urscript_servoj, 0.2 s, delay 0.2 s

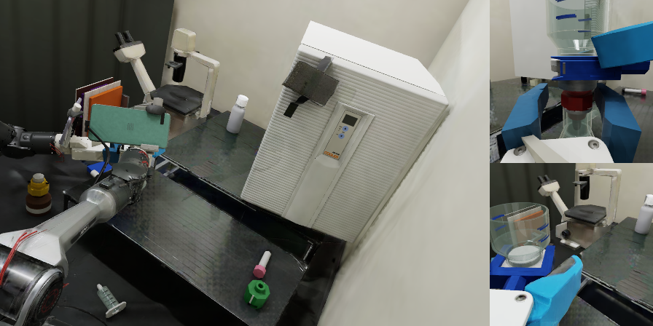R joints 13 63 -49 93 19 43, 394 -93 313, 81 54 -22, 55 -83 -1, 86. L joints -22 98 -51 36 -57 113, 416 -76 267, 57 -81 16, -82 -57 0, 59. Camera -253 -536 786, 83 21 -51, 40 -87 29
servoj([0.2203, 1.1078, -0.8624, 1.6226, 0.3342, 0.7425]) # right
rq_move(73) # right
servoj([-0.3907, 1.7047, -0.8822, 0.6250, -0.9906, 1.9719]) # left
rq_move(129) # left

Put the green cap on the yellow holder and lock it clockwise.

servoj([0.2091, 1.1029, -0.8576, 1.6293, 0.3606, 0.7234]) # right
rq_move(71) # right
servoj([-0.3946, 1.6956, -0.8760, 0.6136, -1.0230, 1.9673]) # left
